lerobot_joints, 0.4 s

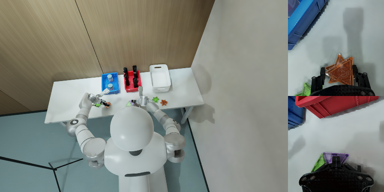R joints 46 7 -54 -49 90 34 -27, 592 20 18, 46 39 -79, 4 -90 -43, 0. L joints -66 32 92 -36 -48 25 -45, 591 298 28, 29 -32 -90, -72 -69 1, 60. Camera -185 -44 1385, 52 -3 -85, -8 -100 -2
{"right_j1.pos": 45.8, "right_j2.pos": 7.2, "right_j3.pos": -53.5, "right_j4.pos": -48.6, "right_j5.pos": 89.7, "right_j6.pos": 33.6, "right_j7.pos": -27.2, "right_grip.pos": 0, "left_j1.pos": -66.3, "left_j2.pos": 31.5, "left_j3.pos": 91.7, "left_j4.pos": -35.8, "left_j5.pos": -47.9, "left_j6.pos": 24.8, "left_j7.pos": -45.1, "left_grip.pos": 84}

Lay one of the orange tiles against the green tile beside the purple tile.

{"right_j1.pos": 47.0, "right_j2.pos": 9.1, "right_j3.pos": -51.0, "right_j4.pos": -54.8, "right_j5.pos": 93.2, "right_j6.pos": 37.5, "right_j7.pos": -35.3, "right_grip.pos": 58, "left_j1.pos": -66.9, "left_j2.pos": 33.2, "left_j3.pos": 88.9, "left_j4.pos": -44.7, "left_j5.pos": -51.7, "left_j6.pos": 33.2, "left_j7.pos": -37.6, "left_grip.pos": 78}
